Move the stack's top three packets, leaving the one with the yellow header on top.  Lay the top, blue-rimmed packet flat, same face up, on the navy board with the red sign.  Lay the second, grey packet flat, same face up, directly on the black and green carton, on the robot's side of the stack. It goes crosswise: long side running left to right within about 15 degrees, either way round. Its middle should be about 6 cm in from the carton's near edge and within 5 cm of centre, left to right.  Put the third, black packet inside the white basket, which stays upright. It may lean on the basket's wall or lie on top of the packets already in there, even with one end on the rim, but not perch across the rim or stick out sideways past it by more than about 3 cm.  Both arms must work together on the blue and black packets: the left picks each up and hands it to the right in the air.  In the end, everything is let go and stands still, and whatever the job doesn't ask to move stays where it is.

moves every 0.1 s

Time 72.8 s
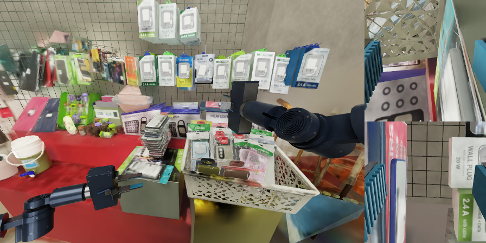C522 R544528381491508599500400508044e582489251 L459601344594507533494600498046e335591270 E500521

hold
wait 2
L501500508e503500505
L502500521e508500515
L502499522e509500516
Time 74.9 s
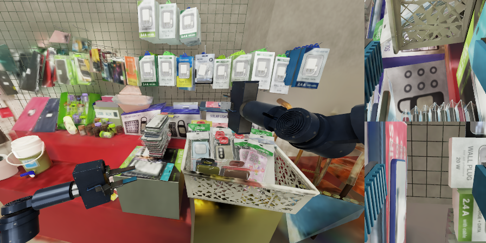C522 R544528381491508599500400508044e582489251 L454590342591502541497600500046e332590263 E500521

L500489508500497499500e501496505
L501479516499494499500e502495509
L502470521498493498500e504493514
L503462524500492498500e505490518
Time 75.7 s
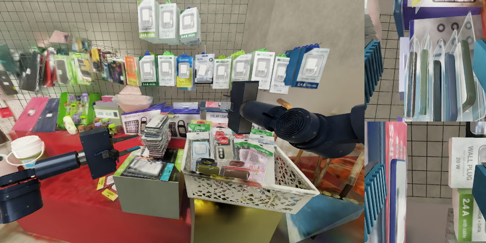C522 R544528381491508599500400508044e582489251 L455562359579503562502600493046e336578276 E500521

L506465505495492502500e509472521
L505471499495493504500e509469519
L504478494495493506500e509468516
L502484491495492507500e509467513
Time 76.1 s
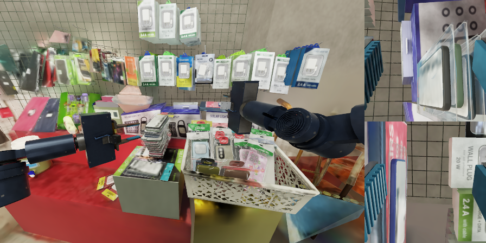C522 R544529381491508599500400508044e582489251 L457552358570514570496599484046e340566284 E500521

L499489489496493508500e509468509
L497493487497494509500e508470506
L496496487498494508500e507473504
L495498490498495507500e506478502
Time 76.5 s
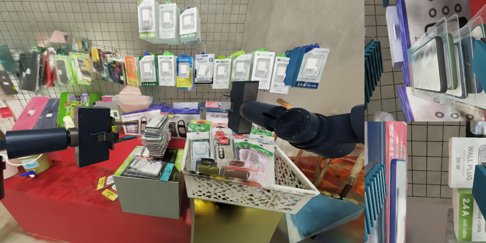C522 R544529381491508599500400508044e582489251 L455549353561525575487597478046e343554286 E500521

L495499492499496506500e505484501
L497500495500498504500e502491500
L499500498e500497499
hold
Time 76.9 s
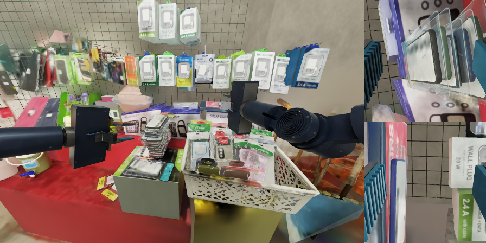C522 R544529381491508599500400508044e582489251 L454549351558528577483596477046e344550287 E500521

hold
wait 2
L499500503e500501500
L496499511501497498500e501503502
L494499520502494497500e503506505
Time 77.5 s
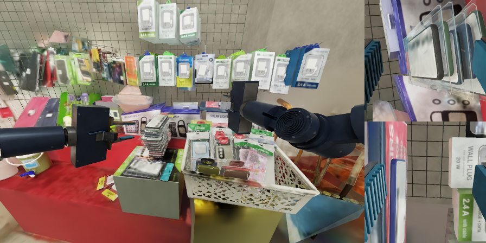C522 R544529381491508599500400508044e582489251 L454549354556527579485596478046e345551287 E500521

L491499528503493497500e505509508
L488499533504492496500e505513508
L487501536505491496500e506514509
L486503537506490497500e508515510
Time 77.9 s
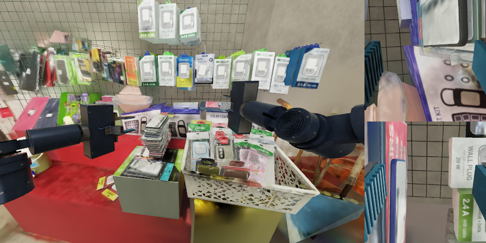C522 R544529381491508599500400508044e582489251 L448548369546518587493598483046e347556291 E500521

L486506536506490497500e508517510
L487507533506491497500e508518509
L489508529507492498500e508518508
L491510524507493499500e507518507
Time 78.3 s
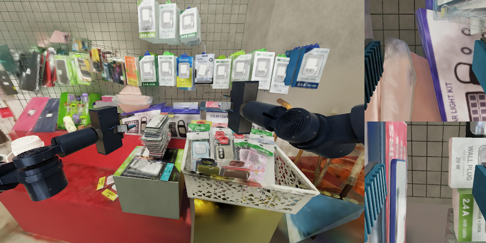C522 R544529381491508599500400508044e582489251 L443551383534507594499600493046e350563295 E500521

L494510518506495500500e506516505
L496509513505496499500e505513504
L497507509504497499500e504510503
L499504505e503506502
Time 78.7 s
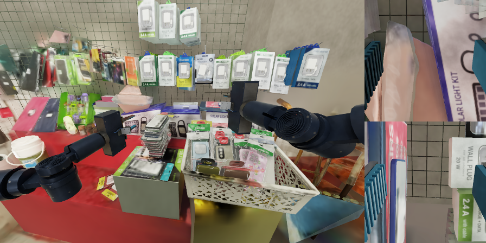C522 R544528381491508599500400508044e582489251 L441554388529500596500600499046e352568296 E500521

L500501502e501503501
hold
hold
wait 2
L515500499e512501509
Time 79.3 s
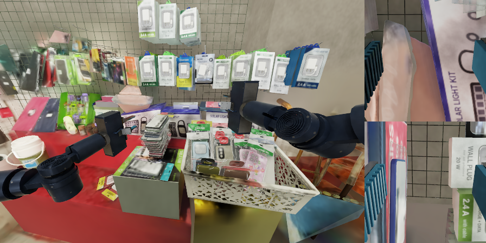C522 R543529381491508599500400508044e582489251 L442555389529501596500600499046e354569297 E500521

L541501494e535500524
L546501491e539499524
L523500495e520499511
L505500499
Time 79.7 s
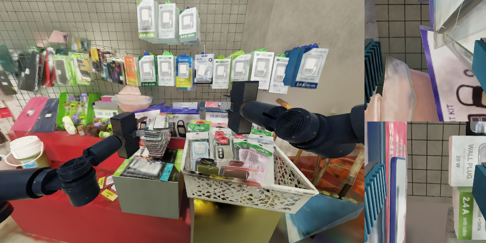C522 R544528381491508599500400508044e582489251 L456555386530501595500600499046e365569304 E500521

hold
hold
hold
L499500494e499500499
L496499480e495500498
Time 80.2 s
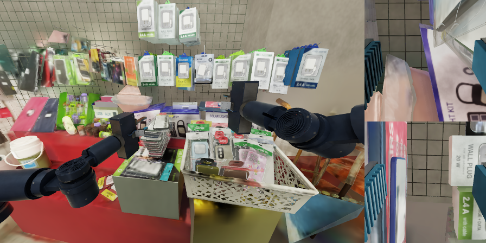C522 R544528381491508599500400508044e582489251 L455555384530501596500600499046e364569304 E500521

L493500465e492500496
L490500458e491500495
L488500461e492500495
L491500475e494500497
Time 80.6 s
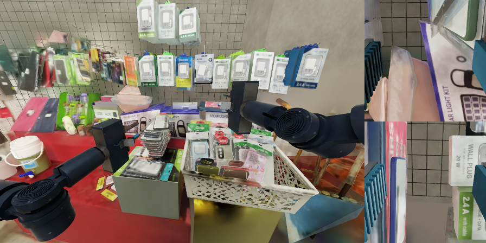C522 R544528381491508599500400508044e582489251 L452555369530501596500600499046e361569302 E500521

L496500491e498500499
hold
hold
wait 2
L504501502501499501500e505501503
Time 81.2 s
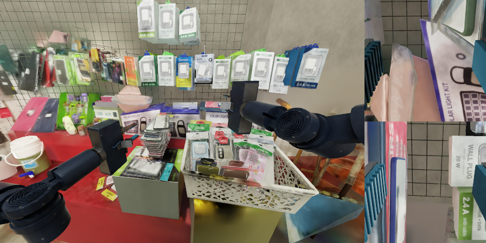C522 R543528381491508599500400508044e582489251 L450555367529500596500600500046e362569303 E500521

L512502505500498501500e518501510
L523504508500497500500e533502517
L534505508500496500500e547503520
L541506505499496500500e556503520
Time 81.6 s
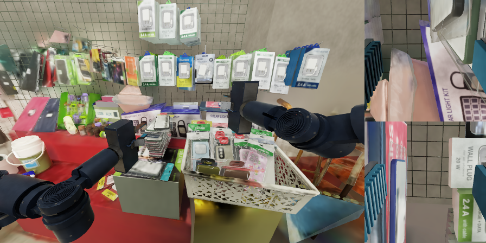C522 R544528381491508599500400508044e582489251 L461556370523501597500600500046e377570309 E500521

L545506500500496500500e561503516
L543505494500495500500e561503510
L540503490500496500500e557502505
L531502489501497500500e543502501
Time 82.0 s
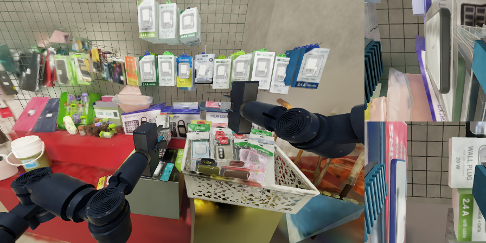C522 R544528381491508599500400508044e582489251 L478558368516500599500600500046e400571313 E500521

L519502492e527501499
L508501497e510500499
hold
hold
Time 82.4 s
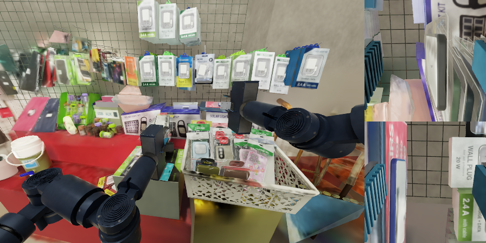C522 R544528381491508599500400508044e582489251 L482559366516500599500600500046e406571312 E500521

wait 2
L502501511501499499500e500502500
L506505536503499498500e496507500
L506510554504500499500e491511499
L502509543503501501500e492509499
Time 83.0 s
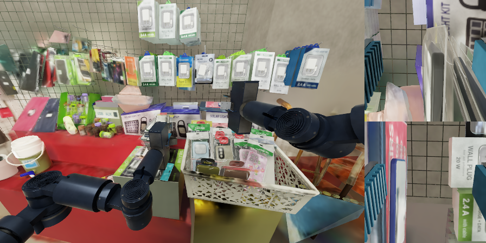C522 R544528381491508599500400508044e582489251 L484561382515496599501600504046e404574312 E500521

L500504517e496504500
L499501503
hold
hold
hold
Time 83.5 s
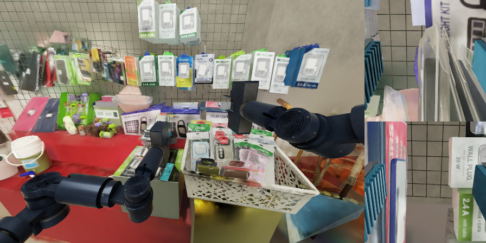C522 R544528381491508599500400508044e582489251 L484562384515495599501600505046e403575312 E500521

L500500500500500500460
L501500500500500500460
L500500500500500500473
L500500500500500500488
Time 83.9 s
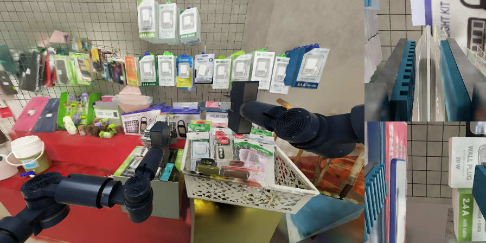C522 R544528381491508599500400508044e582489251 L484562384515495599501600505013e403574312 E500521

L500500500500500500488
L500500500500500500488
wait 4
L500494496e502496500
L501481487e504489501
L501480485e505488501
L501490493e503494500
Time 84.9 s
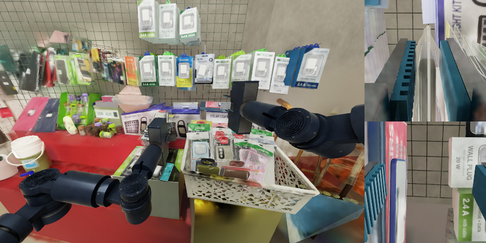C522 R544528381491508599500400508044e582489251 L483556381515495599501600505012e404572312 E500521

L500498499
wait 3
L501499500e500499500
L502498502500502501490e495497500
L503496504500505501490e487494501
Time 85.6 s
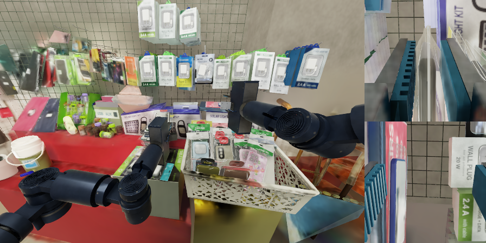C522 R544528381491508599500400508044e582489251 L485555381518495598500600505012e402570313 E500521

L504494505501508501490e481491501
L503492505501510502490e475488500
L503491504500511503490e472485498
L502490502500512503490e469483497
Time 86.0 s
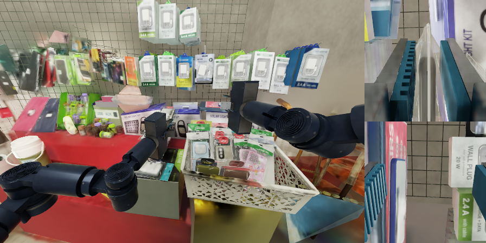C522 R544528381491508599500400508044e582489251 L486552382531495595498600506012e393566312 E500521

L502489498500514502490e465482494
L501489494499515502490e463482491
L499488489499515502490e462482488
L497488484498516501490e461482485
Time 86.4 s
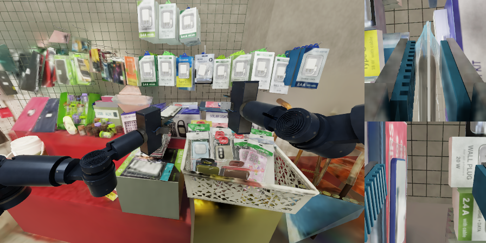C522 R544528381491508599500400508044e582489251 L487547378555498584496600506012e376557308 E500521

L495488479498516501490e461483482
L493487474498515501490e463485480
L492487470498516500490e464487478
L491487467498515499490e466489477
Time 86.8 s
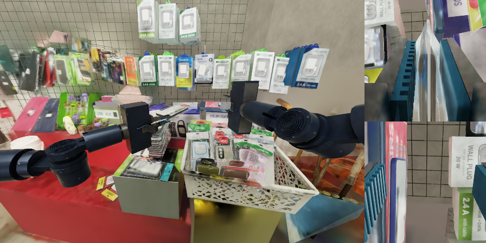C522 R544528381491508599500400508044e582489251 L485542366574501567496600503012e360551300 E500521

L490487465498514499490e470491477
L491487465498513498490e473493477
L491487467499512498490e477495479
L492489470499510499490e481497481
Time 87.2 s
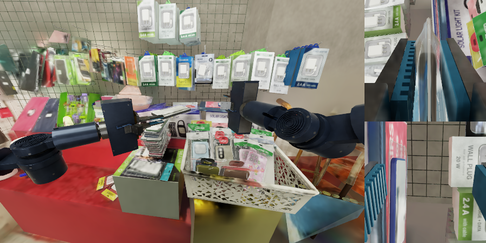C522 R544529381491508599500400508044e582489251 L481537351586501552498600501012e349548291 E500521

L492491475499508499490e485498485
L494493481499506498490e489499488
L497496489500503499490e494499494
L499498496e498500498
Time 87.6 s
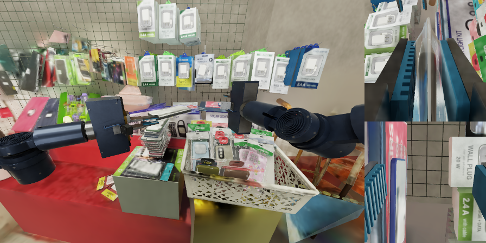C522 R544528381491508599500400508044e582489251 L479535344589500545500600501012e344548286 E500521

hold
hold
hold
hold
R499501499e502500501
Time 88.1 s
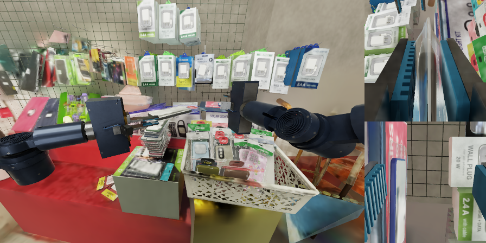C522 R543528381491508599500400508044e582489251 L479535344589500545499600500012e344548286 E500521

R494502497501497500500e504499502
R488503494501494500500e506499502
R482504490502492498500e509499503
R476505486502490498500e511499505
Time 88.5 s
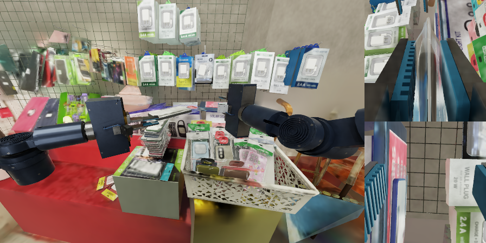C522 R537530378482506598497400506044e585488252 L479535344589500545499600500012e344548286 E500521

R471506482502488499500e512499505
R468505477502486500500e513499505
R465506473502484500500e514499505
R464506469502483501500e514500506
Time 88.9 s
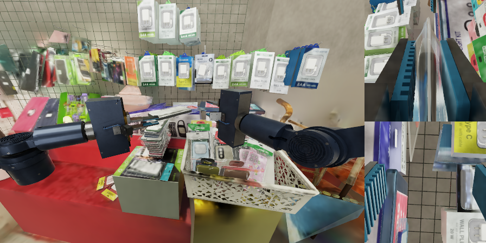C522 R522533367460503592497400502044e590488254 L479535344589500545499600500012e344548286 E500521

R465505465502483501500e513500505
R468503464501484502500e512500505
R471503465501485502500e511500504
R477503469501487502500e509501504
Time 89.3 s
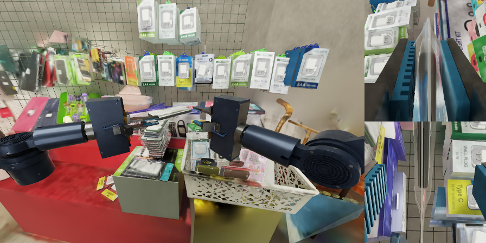C522 R509534352440500580499400500044e595488256 L479535344589500545499600500012e344548286 E500521

R484502476500490502500e507500503
R491500486500494501500e505500501
R497500495e502500500
hold
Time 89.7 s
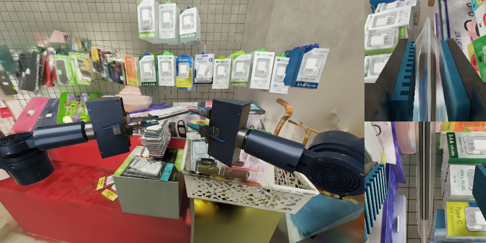C522 R505534347434499575501400500044e597488257 L479535344589500545499600500012e344548286 E500521

hold
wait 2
R493500509e493502505
R479501528500501499500e481508520
R467504538e474514530
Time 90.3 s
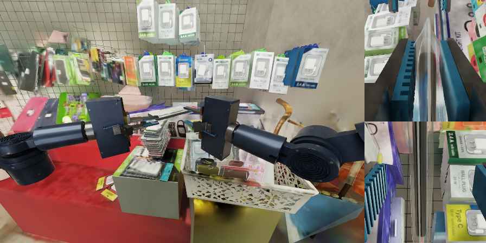C522 R499534355434499575501400500044e593490261 L479535344589500545499600500012e344548286 E500521

R472505529e478513525
R487504511e490506511
R497502502
hold
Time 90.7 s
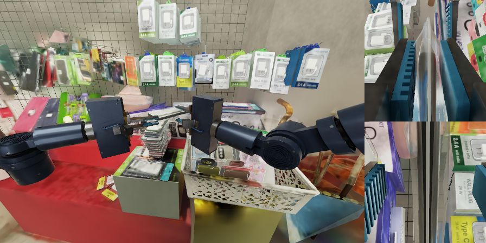C522 R494535360434500575501400500044e588492267 L479535344589500545499600500012e344548286 E500521

hold
hold
R500500500500499501460
R500500500500499501460
R501500500500500500474
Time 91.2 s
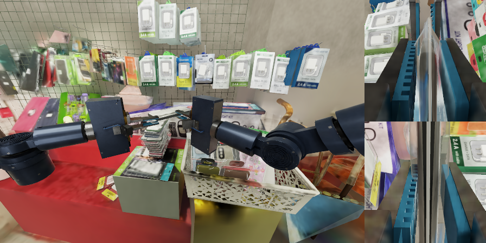C522 R494535360434499575501400500011e589493268 L479535344589500545500600500012e344548286 E500521

R500501500500500500489
R500500500500500500489
R500500500500500500489
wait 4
L500500500500500500534
L500500500500500500534
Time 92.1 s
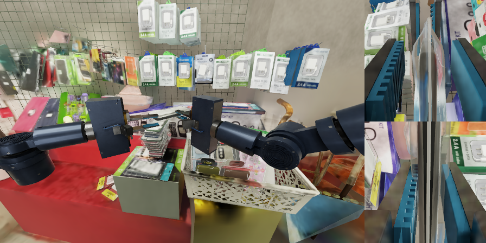C522 R494535360434499575501400500012e589493268 L479535344589500545500600500034e344548286 E500521

L500500500500500500521
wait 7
R501500500e501500500
R502502503499501499490e501500499
R503505506497502498490e500499498
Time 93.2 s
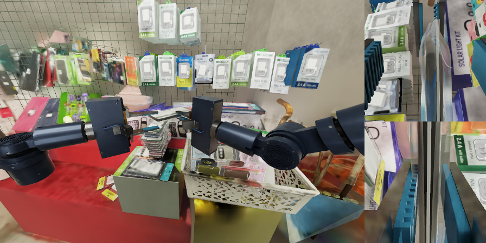C522 R494536361435501576500400502012e589493267 L479535344589500545500600500045e344548286 E500521

R505507508496502497490e500499497
R508508511496503496490e500499497
R511509513495504495490e500498496
R513510514493505495490e500498495
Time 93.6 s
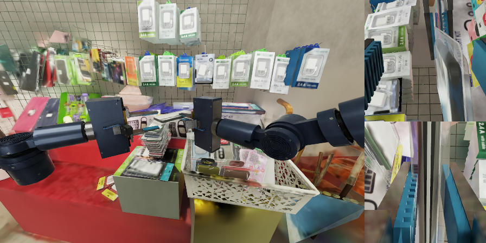C522 R498540365439511578494401510012e588492266 L479535344589500545500600500045e344548286 E500521

R515511515493506494490e500498495
R518512515492506494490e500498495
R521511514491506494490e500498494
R524510513491507494490e500498494
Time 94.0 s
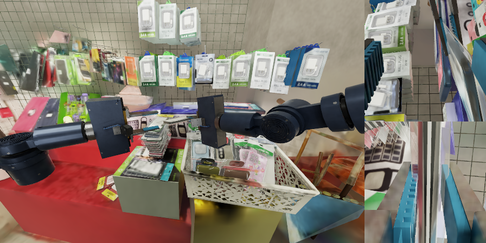C522 R506545372448527581486404523012e588491263 L479535344589500545500600500045e344548286 E500521

R526510512490509494490e500498494
R528509509489509494490e500498493
R530508505488509495490e501497493
R531507502488510495490e500497493
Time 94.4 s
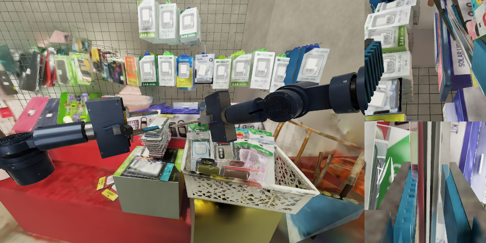C522 R517549375461543581483410540012e588490261 L479535344589500545500600500045e344548286 E500521

R532505499488510495490e500498493
R533504495487509495490e500498492
R533502491487510497490e500498492
R532500487488511497490e500498492
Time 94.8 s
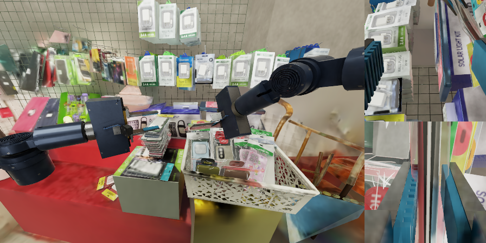C522 R533551372478563575486422561012e588489257 L479535344589500545500600500045e344548286 E500521

R530498484488510497490e500498492
R529496481488509497490e500498493
R527495478488509498490e500498493
R525495475488509499490e500498493
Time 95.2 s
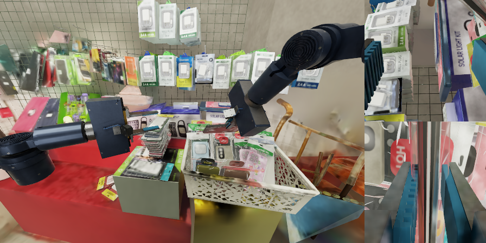C522 R545550363491576564493436576012e588488254 L479535344589500545500600500045e344548286 E500521

R523494473489509499490e500498493
R521493473489508499490e499499493
R519492472490508499490e499499494
R516492472491507499490e500499494
